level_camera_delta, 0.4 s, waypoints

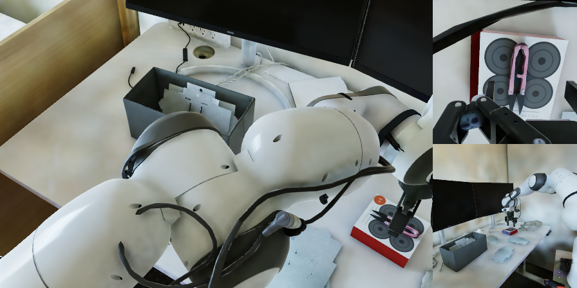R 377 836 547, 0 100 -1, -56 -1 -83, 79. Camera 915, 0 74 67, 100 0 0

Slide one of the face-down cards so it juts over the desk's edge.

R319505475501500500509
